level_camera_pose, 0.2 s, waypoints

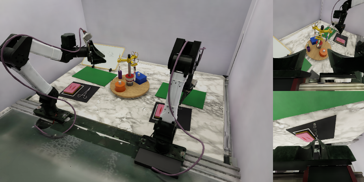R 232 605 727, -10 98 -17, 81 -2 -58, 17. L -195 448 941, 97 7 24, 25 -9 -96, 87. Camera 673, 0 59 80, 100 0 0
R558651432490598483581498442017 L451612485597507524525491404087

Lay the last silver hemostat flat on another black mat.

R562653423497599488593498463000
